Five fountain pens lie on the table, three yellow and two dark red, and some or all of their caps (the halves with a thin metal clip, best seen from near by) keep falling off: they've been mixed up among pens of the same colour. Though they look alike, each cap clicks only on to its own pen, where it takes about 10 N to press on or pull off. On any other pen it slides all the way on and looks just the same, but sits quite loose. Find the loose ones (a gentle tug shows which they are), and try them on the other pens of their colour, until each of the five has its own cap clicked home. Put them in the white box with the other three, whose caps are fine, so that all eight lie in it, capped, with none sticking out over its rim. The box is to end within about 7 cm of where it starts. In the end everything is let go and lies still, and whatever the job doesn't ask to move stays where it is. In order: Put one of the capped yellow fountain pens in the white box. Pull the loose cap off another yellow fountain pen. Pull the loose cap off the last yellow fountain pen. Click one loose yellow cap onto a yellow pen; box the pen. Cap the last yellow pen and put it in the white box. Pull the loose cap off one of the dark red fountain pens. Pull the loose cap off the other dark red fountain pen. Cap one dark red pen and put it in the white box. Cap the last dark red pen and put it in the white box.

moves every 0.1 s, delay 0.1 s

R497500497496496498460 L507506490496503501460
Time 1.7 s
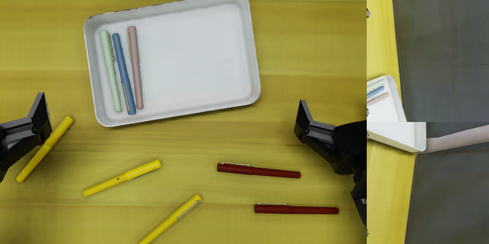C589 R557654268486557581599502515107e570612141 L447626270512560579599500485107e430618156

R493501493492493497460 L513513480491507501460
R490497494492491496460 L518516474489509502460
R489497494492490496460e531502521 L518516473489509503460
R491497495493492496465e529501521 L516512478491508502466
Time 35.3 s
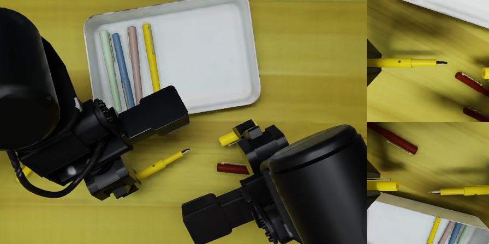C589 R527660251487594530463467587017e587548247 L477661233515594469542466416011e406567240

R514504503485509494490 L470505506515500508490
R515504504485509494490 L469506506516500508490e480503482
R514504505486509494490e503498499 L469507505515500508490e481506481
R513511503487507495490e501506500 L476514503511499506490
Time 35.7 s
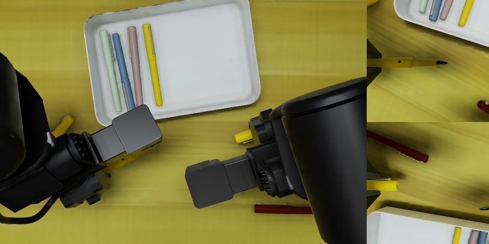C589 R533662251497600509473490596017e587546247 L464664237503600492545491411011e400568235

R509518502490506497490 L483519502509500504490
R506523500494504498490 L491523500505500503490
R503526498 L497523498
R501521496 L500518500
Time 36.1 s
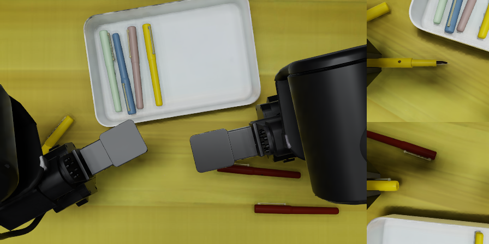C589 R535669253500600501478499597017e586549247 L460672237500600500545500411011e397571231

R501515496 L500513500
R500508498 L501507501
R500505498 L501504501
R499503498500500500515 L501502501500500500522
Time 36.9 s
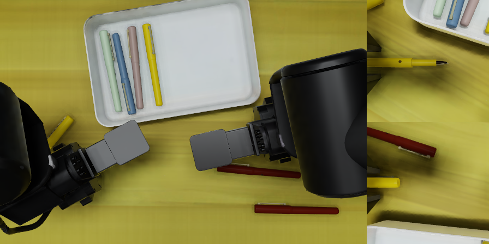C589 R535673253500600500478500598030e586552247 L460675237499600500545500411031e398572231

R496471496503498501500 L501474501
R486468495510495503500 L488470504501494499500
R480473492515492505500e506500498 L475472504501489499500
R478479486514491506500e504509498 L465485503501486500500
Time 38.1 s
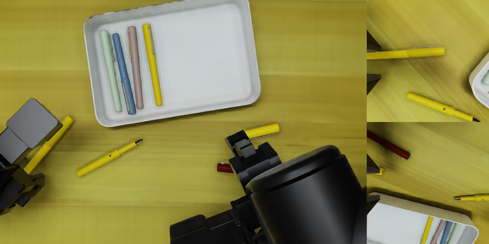C589 R521654246483592536462460583031e586554247 L438666237500600499572500431031e381564212

R496497496503498501500 L492504501500497500500
R495496496503498502500 L491504501500497500500
R496497496 L493503500500497500500
R496497497501499501500e494496502 L494503499500497500500
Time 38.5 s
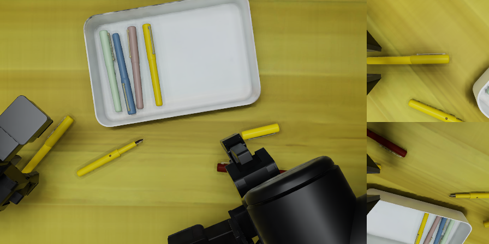C589 R520653245481590540461456581031e585555247 L435667237500600500575500433031e380564210

R496497497502498501500e493496503 L494504499500497500500
R497498498503498501500 L493504500
R499499497 L494503500500498500500
R500500496 L497501500
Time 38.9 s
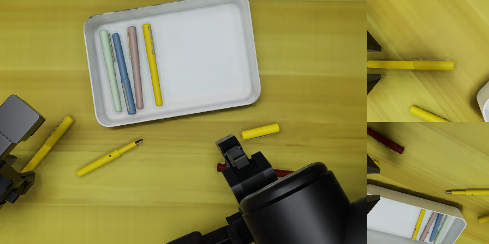C589 R518652245479588542461453579031e584555248 L433668237500600500576500436031e379564209

R500500498
hold
hold
L501506499
L502511498500501500500
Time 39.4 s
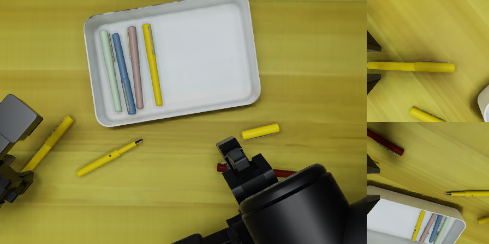C589 R518652245479588542460453579031e584555248 L433669237500600500577500436031e379564209

L503512496
L503508497
L501506499
L500506500
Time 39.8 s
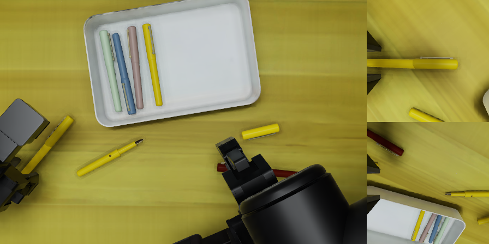C589 R518652244479588542460453579031e584555248 L433673236500600500576500435031e380565210

L501507500
L501507500
L501507500
L500505500
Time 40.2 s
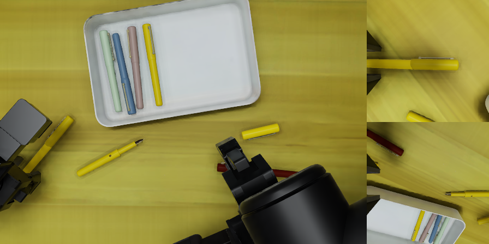C589 R518652244479588542460453579031e584555248 L433675236500600500576500435031e380566210

L501502500
hold
L501501500500501500469
L501501500500501500469
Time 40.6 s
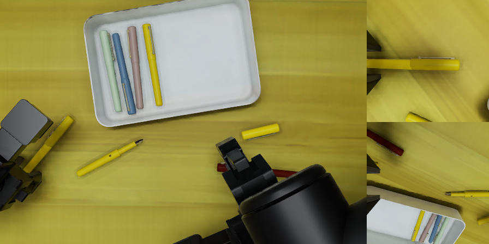C589 R518652244479588542460453579031e584555248 L433676236500600500576500435020e381567210

L501500500500501500480
L500500500500500500490
L500500500500500500490
L500500500500500500490
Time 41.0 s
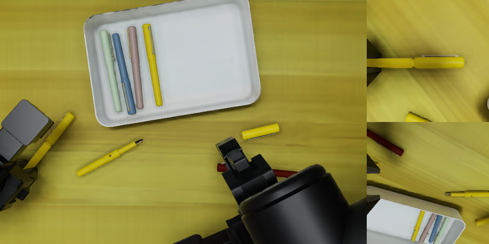C589 R518652244479588542460453579031e584555248 L433676236500600500576500435011e380566210

hold
L500485500
L500470500
L500476505
L507477506501502499490
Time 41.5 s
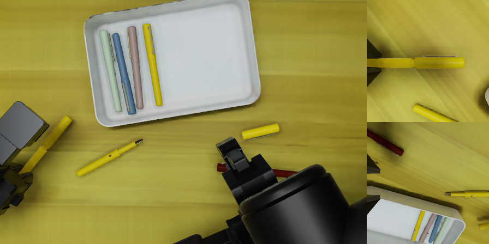C589 R518652244479588542460453579031e584555248 L434669236500600499576499435011e379564209

Re496494502 L513471502499503498490
Re496493502 L515467505499503497490
R501500502 L523478506498504496490
L532487506497506494490
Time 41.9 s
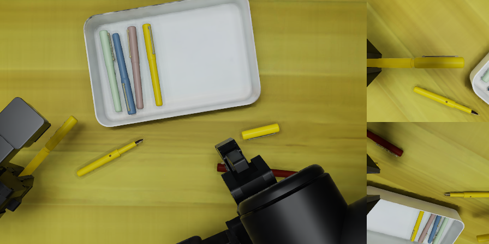C589 R518652244479588542460453579031e583554248 L440659235504600495573494432011e380562212

L537491505495508493490
L521494504497504496490
L522497505497504497490e511510514
L530499503495506495490e516513520
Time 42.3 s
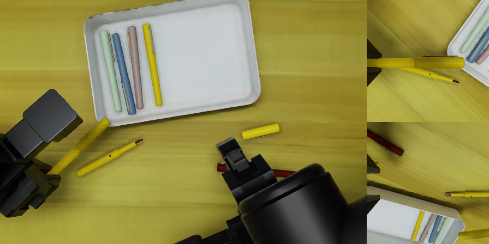C589 R518652244479588542460453579031e583554248 L450657236509599489567485427011e384563219

L539499503495507493490
L522499502497504497490
L522499502496504497490
Re497495501 L530500503494506495490
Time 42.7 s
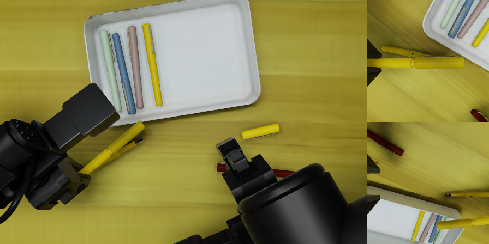C589 R518652244479588542460453579031e583554248 L463657235515597479559474423011e392568227

Re497495501 L537500504494508494490
L522500504497504497490
L522501502497504497490
L527502502495505496490
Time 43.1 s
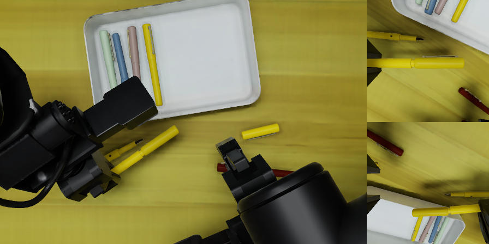C589 R518652244479588542460453579031e582553248 L474657235519594471551465421011e401570235

L529502502495506496490
L522502503496504497490
L514501502498502499490
L511502502498502499490
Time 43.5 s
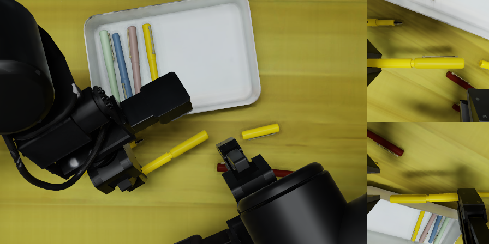C589 R518652244479588542460453579031e582553248 L484658236520591464544459420011e409572240

L511502501498502499490e511496509
L511502501498502499490e511495509
L507502502
L506502502499501499490
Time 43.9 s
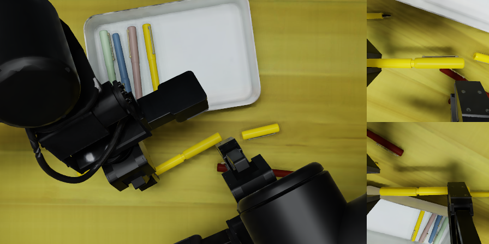C589 R518652244479588542460453579031e582553248 L488659235521590461541455421011e413572242

L506502501
L506502501499501499490
L507501501e508496506
L506501501499501499490e507494506
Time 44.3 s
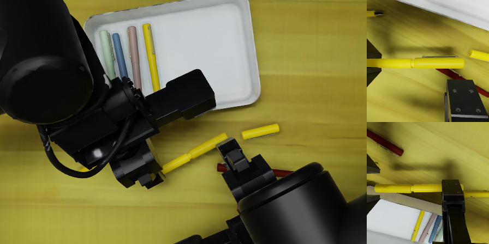C589 R518652244479588542460453579031e582553248 L491660235521588459540453421011e416572243

L502500502
L500500502
L500500502
hold
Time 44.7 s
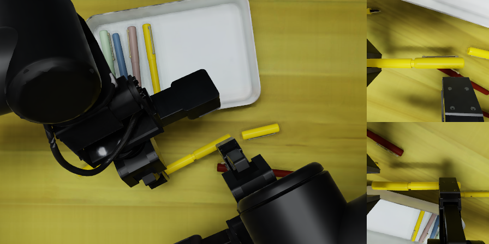C589 R518652244479588542460453579031e582553249 L491660235521588458539453421011e417571244

R496505502
R493509504499501501500
R493509503
R496508502
R496508502
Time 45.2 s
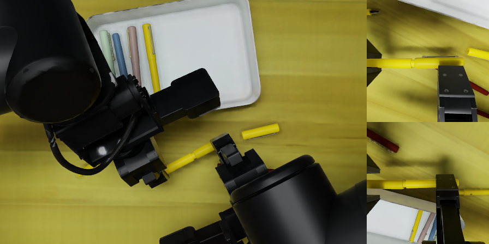C589 R516655246478588542461453579031e581554249 L491660236521588458539453421011e417571244

R498507501
R498506501
R498506501 Le501494503
R499505502e502507498 Le501494503
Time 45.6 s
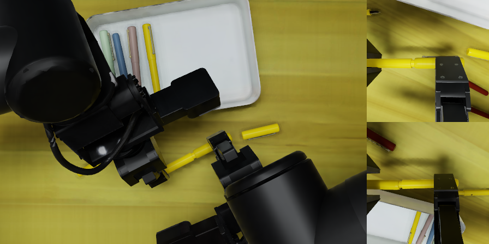C589 R515657247478588542461453579031e579556249 L491660236522588458539453421011e417571245

R500503500e504507498
R500501500
R499500500500500501469
R500500501500500500469
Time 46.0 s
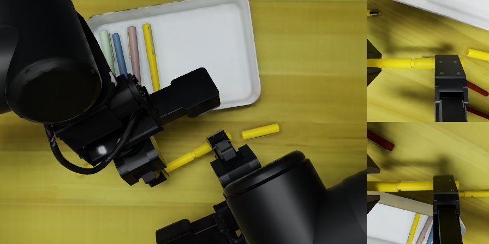C589 R514658247478588542461453579020e580557249 L491660236521588458539453421011e417570245

R500500499500501500480
R500500499500500500488
R500501500500500500488
R500500500500500500488
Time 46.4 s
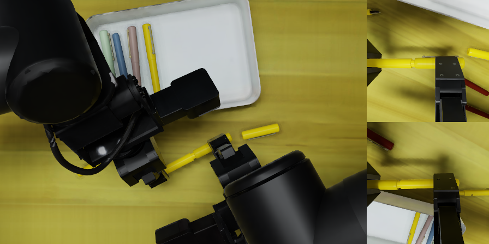C589 R514658247478588542462453579013e580558249 L491660236521588458539453421011e417570245

R501500500 L500500500
L499500499
R502500500
R502500501 L498500499
hold
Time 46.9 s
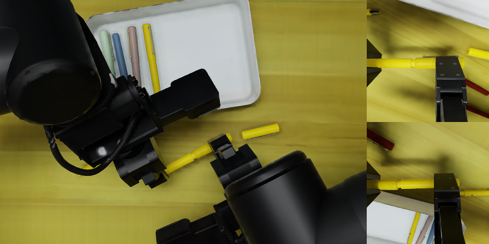C589 R515658247478588542462453580013e580557248 L491660235521588458539453421011e417570245

hold
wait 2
R508500504 L498500500
R516500508 L497500499
R523500512 L497500498
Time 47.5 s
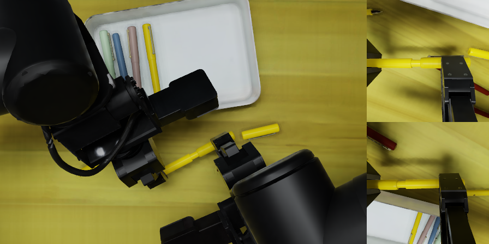C589 R518658249478588542462453579013e583555248 L490660235522588458539453421011e416570245

R525500513 L496500498
R529501510497504498490 L495500499
R531502505494507496490 L494501500
R527502500491510496490 L493500500
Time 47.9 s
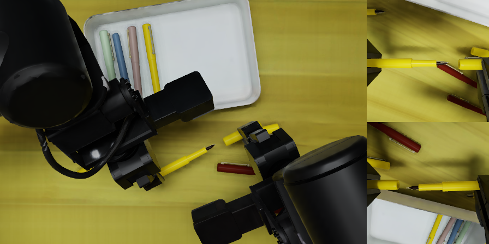C589 R529659252482591538464458583013e591550245 L489659235522588458539453421011e415569244

R524502497490512495490e516499492 L493500500
R521502496489513496490e515502493 L485500500
R518503494489513497490 L477501500
R518503494489513497490 L470501500
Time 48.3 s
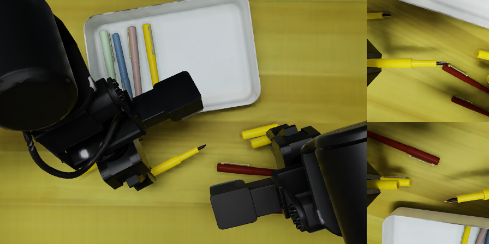C589 R539661248494597524478475594013e597548242 L483659235522588458539453421011e411568242

R519502495488512497490 L468500500
R520502496488512498490 L480500500
R519503497489513499490 L493500500
R516511496491511499490
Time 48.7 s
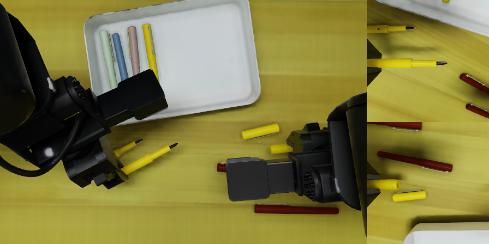C589 R546662245499600508493492599013e600548240 L475659235522588458539453421011e405567239

R512518497493508499490
R507523497496504499490
R503523500e499520499
R500518499e499517499
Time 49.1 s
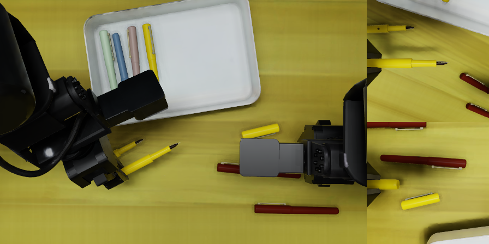C589 R550670244500600501502499600013e602552239 L475659235522588458539453421011e405567239

R499513498
R499507500
R498503500
R499501501500500500520
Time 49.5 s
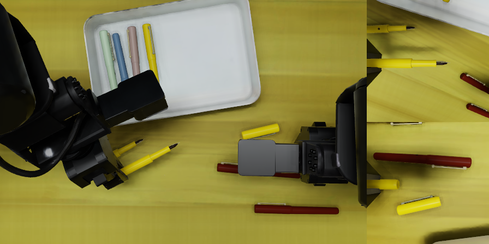C589 R550673243500600500502500600013e601555239 L475659235522588458539453421011e405567239

R499501501500500500520
R499500501500500500517
R498500500500500501505
R495486502500498501500
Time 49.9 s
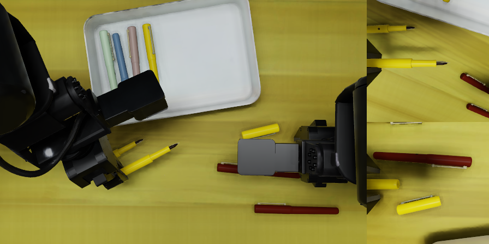C589 R550673244500600500502500600031e601554239 L475659235521588458539453421011e405566239

R493472504500497500500
R484475511501493500500 Le502496503
R478486514501490500500 Le502495503
R479492513501490500500
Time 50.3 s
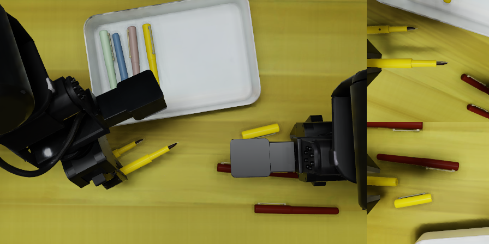C589 R545666246500600499493501600031e599550241 L475660235521588458539453421011e405566239

R483493512501493500500e488498506
R489495508501496500500e494500503
R491497505500496501500
R492498505500496500500
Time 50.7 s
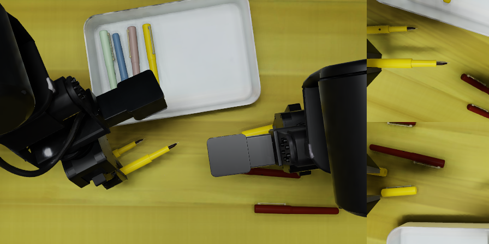C589 R540664249500600499485501599031e594549244 L475659235521588458539453421011e405565239

R492498506501497500500
R494499505500497500500
R494498505
R495498505501498500500
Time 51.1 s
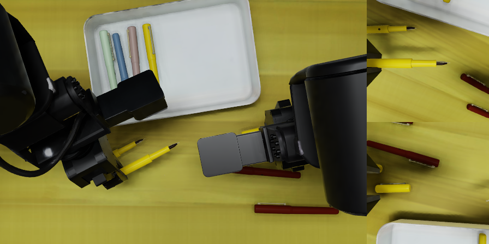C589 R537663251500600499481500598031e591548245 L475659235521588458539453421011e405565240

R494498504501497500500
R494498504
R497499503
R499499502
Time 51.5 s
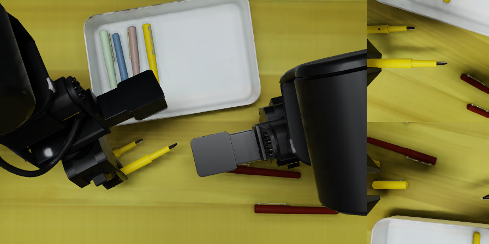C589 R535663252500600500478500598031e590548246 L475659235521588458539453421011e405565240

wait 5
R502509501
R504517501
R506520498
R504514497
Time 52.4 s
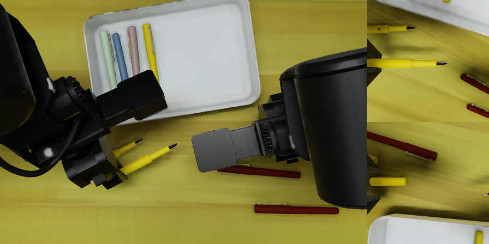C589 R536667253499600501478499598031e590550246 L475659235521588458539453421011e405565240

R503511498
R502511498
R502511498
R501510498
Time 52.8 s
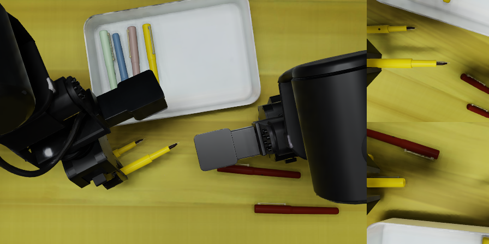C589 R536671253499600500478499598031e589553246 L475659235521588458539453421011e405565240

R501509499
R502509498
R502509498
R502506498
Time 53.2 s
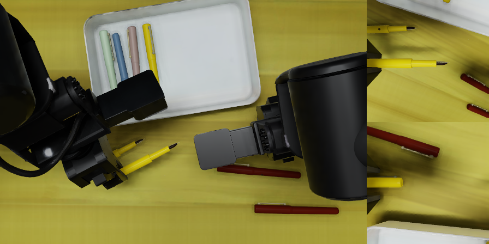C589 R536674253500600500478499598031e588555246 L475659235521588458539453421011e405565240

R501503499
R501502499
R501501498
R501501498
R501501499
R501501498
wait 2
R500501500
R500502500
R501502500
